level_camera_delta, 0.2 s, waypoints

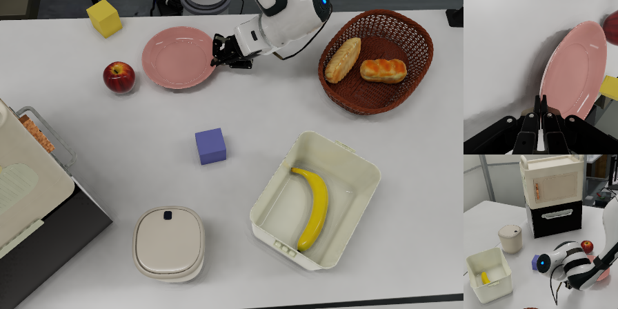R -29 823 646, -63 76 16, -75 -65 12, 4. Camera 858, 1 91 42, 100 -2 0

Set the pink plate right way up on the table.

R499509492495499500496
